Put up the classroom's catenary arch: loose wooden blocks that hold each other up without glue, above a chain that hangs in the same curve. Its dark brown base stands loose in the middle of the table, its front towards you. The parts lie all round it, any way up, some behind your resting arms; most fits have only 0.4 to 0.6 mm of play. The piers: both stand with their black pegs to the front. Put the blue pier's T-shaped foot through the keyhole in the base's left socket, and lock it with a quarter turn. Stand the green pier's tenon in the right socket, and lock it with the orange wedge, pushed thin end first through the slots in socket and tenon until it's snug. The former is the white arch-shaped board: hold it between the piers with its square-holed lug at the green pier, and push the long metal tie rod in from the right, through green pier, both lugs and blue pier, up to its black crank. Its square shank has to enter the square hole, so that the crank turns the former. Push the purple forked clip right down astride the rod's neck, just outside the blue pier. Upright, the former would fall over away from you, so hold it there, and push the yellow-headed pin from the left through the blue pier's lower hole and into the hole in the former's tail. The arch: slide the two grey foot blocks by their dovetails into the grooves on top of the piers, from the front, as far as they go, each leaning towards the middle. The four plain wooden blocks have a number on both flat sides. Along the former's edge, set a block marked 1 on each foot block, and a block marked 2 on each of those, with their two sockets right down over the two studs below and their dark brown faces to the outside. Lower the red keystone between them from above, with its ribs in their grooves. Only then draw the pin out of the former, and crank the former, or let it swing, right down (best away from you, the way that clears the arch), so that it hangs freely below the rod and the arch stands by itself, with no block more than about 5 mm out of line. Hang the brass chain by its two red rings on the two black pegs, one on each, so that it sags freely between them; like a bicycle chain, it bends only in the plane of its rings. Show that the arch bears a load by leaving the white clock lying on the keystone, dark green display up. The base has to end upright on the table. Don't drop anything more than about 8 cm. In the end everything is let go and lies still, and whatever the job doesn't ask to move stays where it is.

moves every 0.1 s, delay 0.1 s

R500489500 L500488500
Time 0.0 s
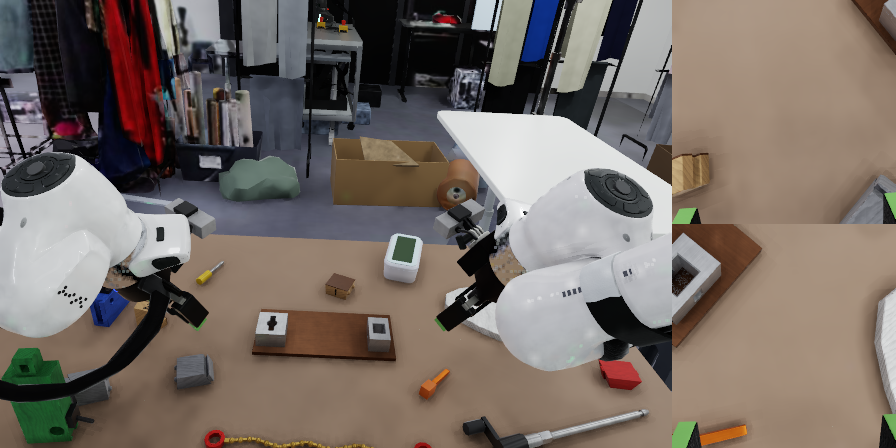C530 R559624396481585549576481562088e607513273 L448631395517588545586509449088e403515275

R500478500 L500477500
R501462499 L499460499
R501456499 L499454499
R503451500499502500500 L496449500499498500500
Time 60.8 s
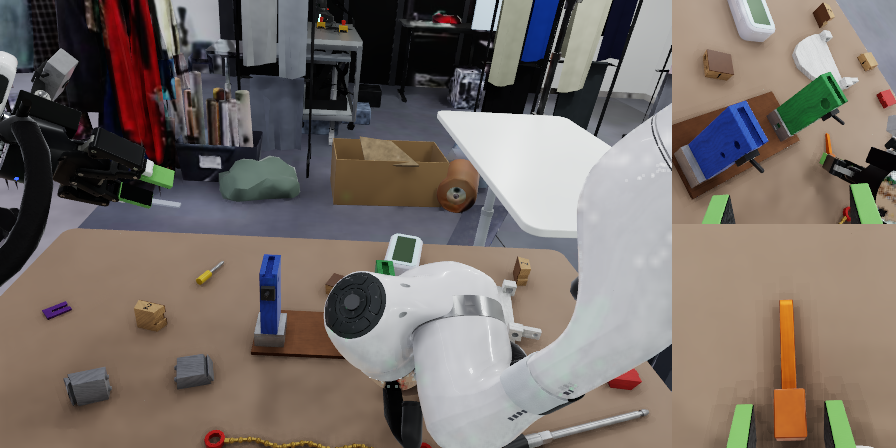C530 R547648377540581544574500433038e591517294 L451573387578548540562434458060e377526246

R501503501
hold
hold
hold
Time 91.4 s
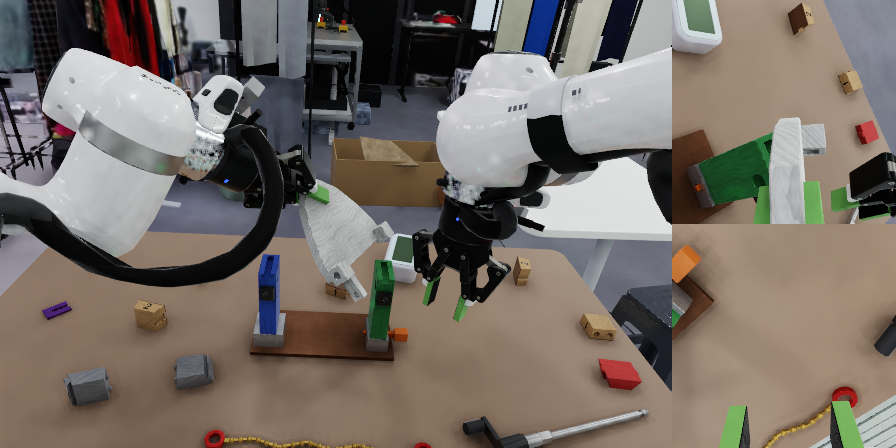C530 R549613382493600493575500434044e603513282 L502581403578552534562429466015e404515281

R514507484504513492500 L503497503510513506490
R514507481504513492500 L503497503510514506490
R514506479505512493500 L502496503510514506490
R514506477505511494500 L502497504510514506490
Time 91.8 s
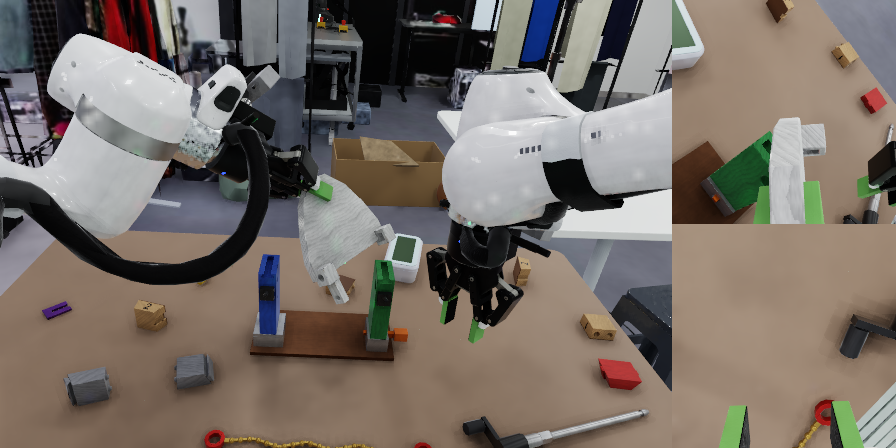C530 R555616375504600497560495420044e604513275 L504579403580554527558441444015e404516283

R514507475505511494500 L503497503511514506490
R515507476505511494500 L503497503511514506490
R514507478506510495500 L502497503510514506490
R513507479505509496500 L502497503510514507490
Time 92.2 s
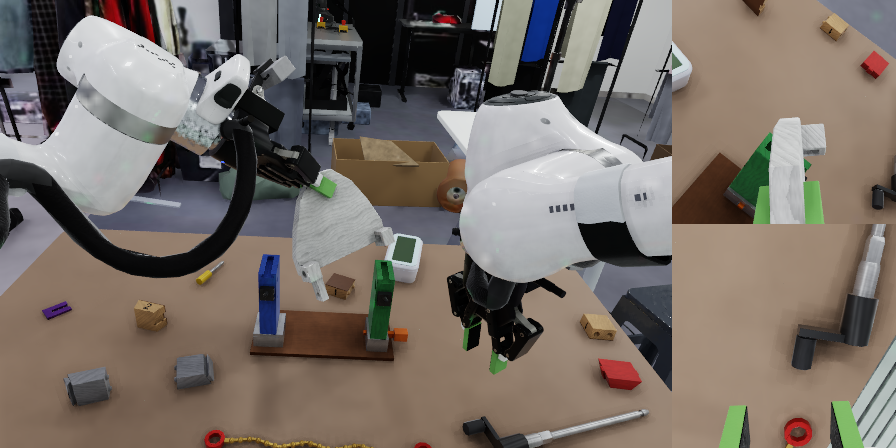C530 R560619364512599501546496412044e607514264 L505578404580557519549457424015e406516285

R513508480505509496500 L502498504510514507490
R512507481505509495500 L503498503510514507490
R509509487504506496500 L503498503509515506490
R508511492503504498500 L501498504509515506490
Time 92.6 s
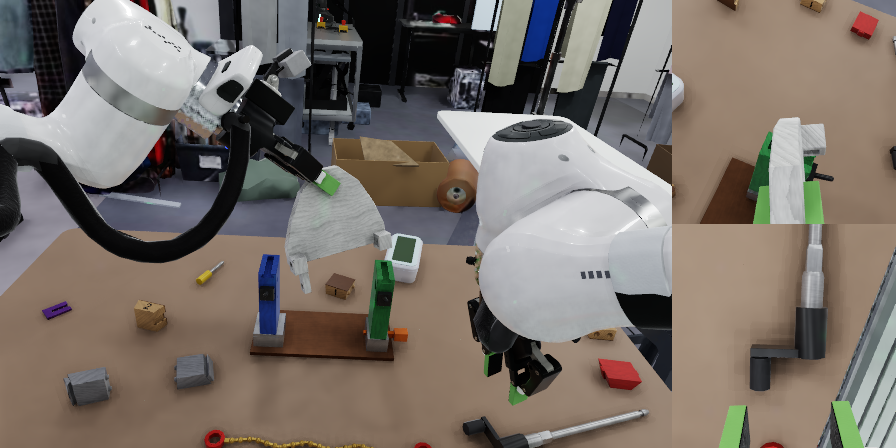C530 R565622355518598505535498406044e608516255 L506576404578561511534474410015e408516288

R506512497502503499500 L501499504509515507490
R506511498502502499500 L502500503510515507490
R504508497502502499500 L503502503509515507490
R504507498502502499500 L502505503509515506490
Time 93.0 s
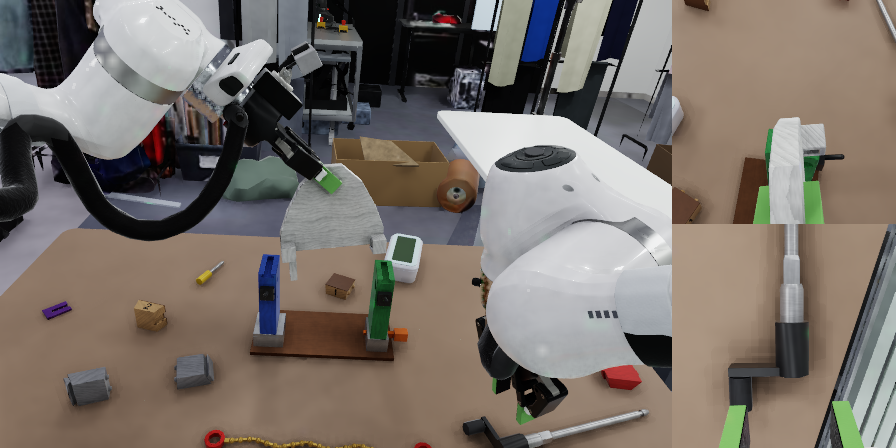C530 R568627353520598505531499405044e608517252 L507576405574567503514490401015e410517293

R502504500 L501510503505509505490
R501501501 L501512503502503502490
L500512502501501501490
R500500501 L500509501501501501490
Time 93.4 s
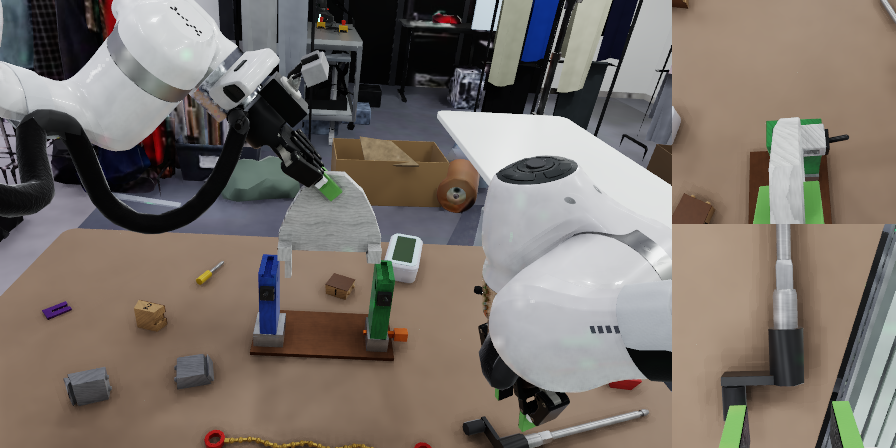C530 R569629352521598506530499405044e608517252 L507579405571570499502497400015e412518296

L501508501
R500501501 L501508502501501501490
L501509502502501501490
R501501500 L501508502
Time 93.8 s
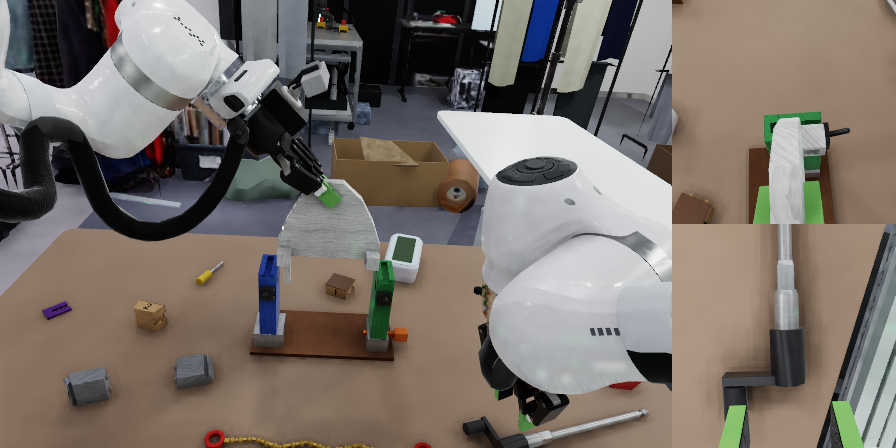C530 R569629352521598506530500405044e608517252 L507582405570571499500498400015e413518296

L501504501
L501502501
hold
hold
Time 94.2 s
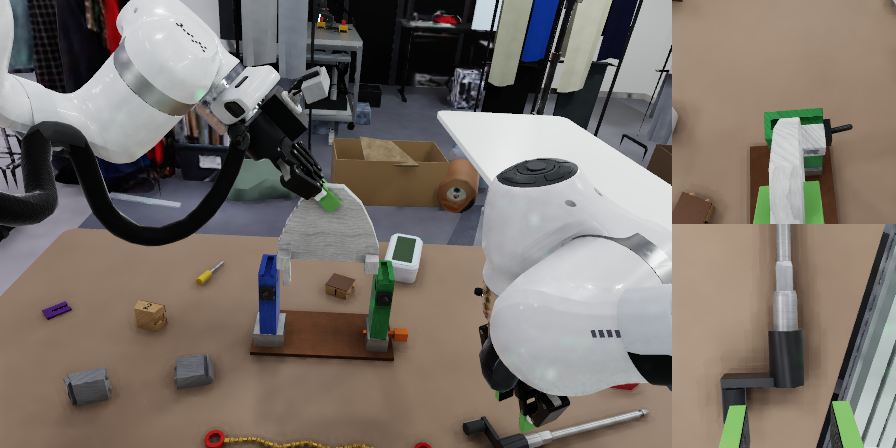C530 R569629352521598506530500405044e608517252 L507583405570571499500499400015e413518297

hold
hold
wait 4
R503513501 L500502500500501499490
R506527502 L500504499
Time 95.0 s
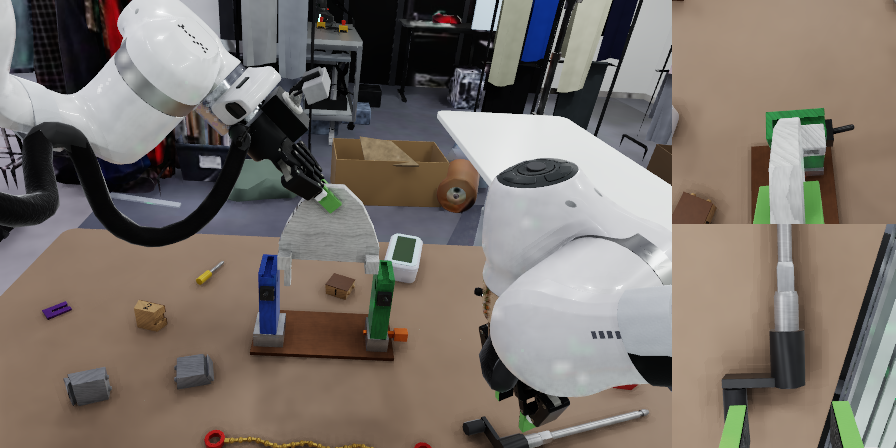C530 R569629352521598507530500405044e608517252 L507584405570571499500499400015e413518297

R507535503 L499504499499501497490
R505529504501501500500 L498503499
R503518503 L498501500
R502515501 L498502500500500498490
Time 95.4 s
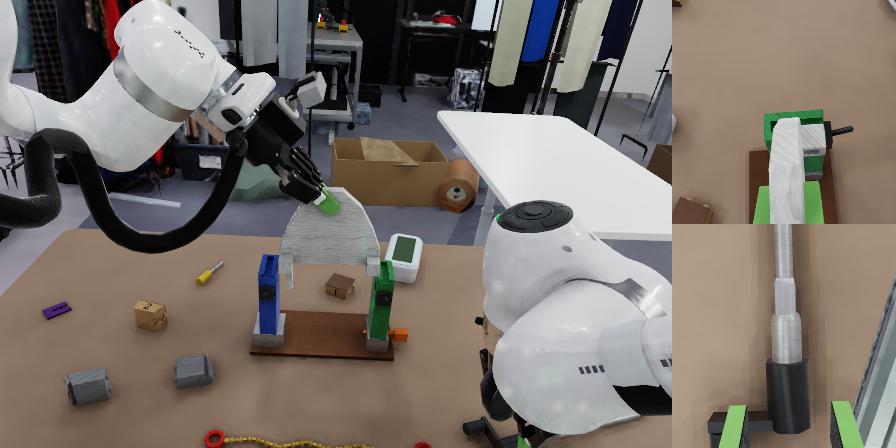C530 R572641353521598507529501404044e605515258 L507585405572569498500498400015e413518297

R502514501 L498502499
R502513502 L496503499
R501507502 L497500499501500499490
R501505501 L498499499
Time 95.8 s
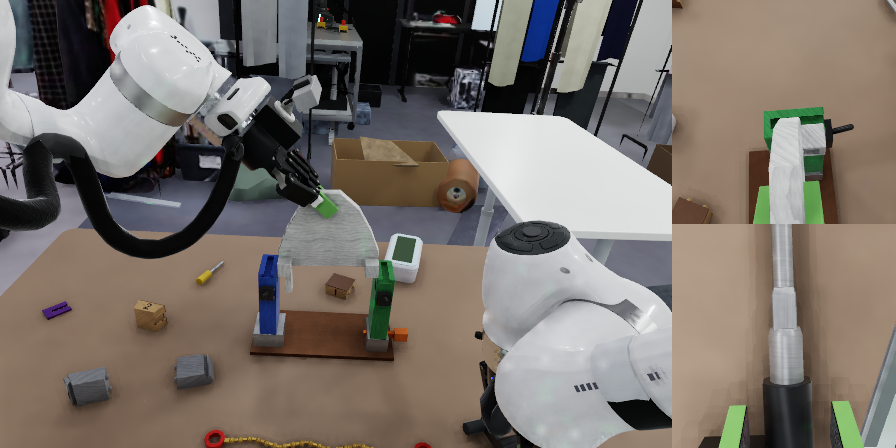C530 R573646354521597507529501404044e603514262 L506586405573568499500498400015e413518297

R501506501 L497500499
R501507501 L497500499
R500506501 L499500499500501501490
R500504501
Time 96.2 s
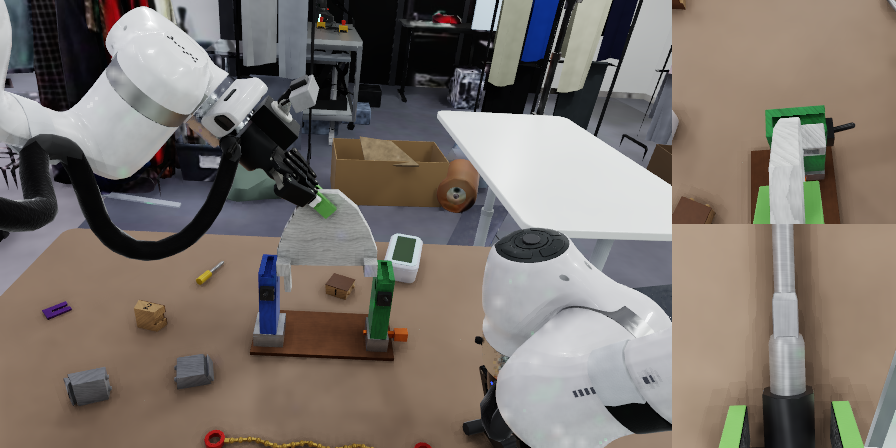C530 R573648354521597507529501404044e602514264 L506586406574568499500499400015e413518297

R500503500 L501501499500500502490
R500503500 L502502501500500503490
R500501500499500500460 L503503500500500504490
R500501501499500500460 L504503501499500504490
